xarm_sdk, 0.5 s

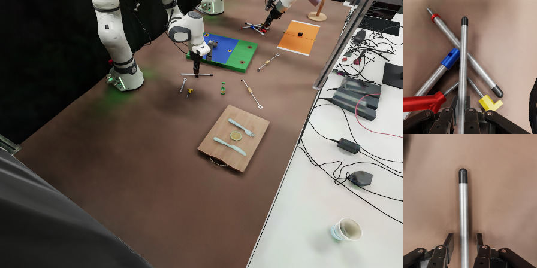R 306 -268 16, 0 0 -100, 45 -89 0, 34. L 457 445 18, -51 1 -86, -20 97 12, 12. Camera 880 -1118 845, -31 47 -83, 85 52 -2
right.set_servo_cartesian([306.0, -267.9, 16.2, 180.0, 0.2, 26.9])
right.set_gripper_position(330)
left.set_servo_cartesian([457.4, 444.7, 18.1, 171.8, -29.7, -164.3])
left.set_gripper_position(114)

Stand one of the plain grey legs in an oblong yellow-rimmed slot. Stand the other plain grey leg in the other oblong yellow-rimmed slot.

right.set_servo_cartesian([306.4, -267.2, 10.2, 180.1, 0.1, 27.5])
right.set_gripper_position(0)
left.set_gripper_position(0)
